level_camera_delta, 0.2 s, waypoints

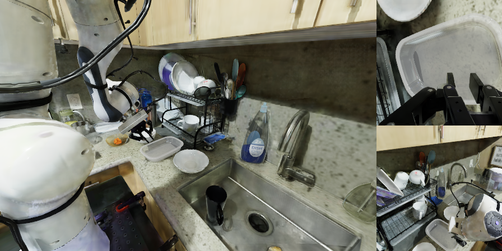R -198 393 683, 46 86 21, -77 51 -39, 26. Camera 507, 1 41 91, 100 -2 0

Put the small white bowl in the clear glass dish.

R460498530496489506500
